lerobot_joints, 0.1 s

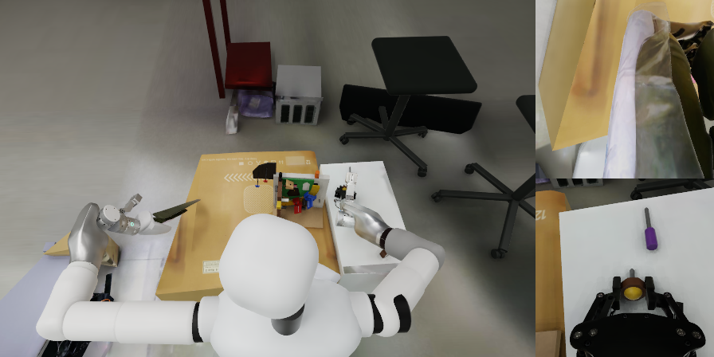R joints 54 43 -94 -73 14 38 -16, 609 -321 20, 85 -17 -50, -19 -98 0, 26. L joints -38 85 55 -82 -31 0 -66, 384 417 113, 19 -48 -86, 19 -84 51, 70. Camera -160 33 1250, 56 -1 -83, -4 -100 -1
{"right_j1.pos": 54.5, "right_j2.pos": 43.1, "right_j3.pos": -93.7, "right_j4.pos": -73.3, "right_j5.pos": 13.7, "right_j6.pos": 37.6, "right_j7.pos": -16.0, "right_grip.pos": 38, "left_j1.pos": -37.6, "left_j2.pos": 84.7, "left_j3.pos": 54.5, "left_j4.pos": -82.0, "left_j5.pos": -31.4, "left_j6.pos": 0.4, "left_j7.pos": -66.0, "left_grip.pos": 100}

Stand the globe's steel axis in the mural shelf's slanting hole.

{"right_j1.pos": 55.3, "right_j2.pos": 44.7, "right_j3.pos": -93.8, "right_j4.pos": -76.2, "right_j5.pos": 13.7, "right_j6.pos": 39.0, "right_j7.pos": -15.1, "right_grip.pos": 0, "left_j1.pos": -37.6, "left_j2.pos": 84.7, "left_j3.pos": 54.5, "left_j4.pos": -82.0, "left_j5.pos": -31.4, "left_j6.pos": 0.4, "left_j7.pos": -66.0, "left_grip.pos": 100}
